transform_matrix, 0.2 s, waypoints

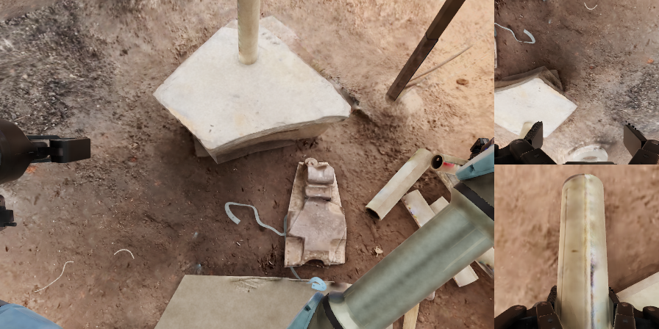R 581 -703 -143, -1 -3 -100, -100 4 0, 52. L 376 288 432, 50 0 -87, 2 100 1, 88. Camera 150 1 907, 38 0 -92, 2 -100 0
right matrix: -0.042 -0.999 -0.006 0.581 -0.999 0.042 -0.033 -0.703 0.033 0.004 -0.999 -0.143; gripper: 0.052
left matrix: -0.868 0.017 0.497 0.376 0.021 1.000 0.002 0.288 -0.497 0.012 -0.868 0.432; gripper: 0.088

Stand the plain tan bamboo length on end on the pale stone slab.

right matrix: -0.045 -0.999 -0.001 0.582 -0.998 0.045 -0.032 -0.700 0.032 -0.001 -0.999 -0.110; gripper: 0.013
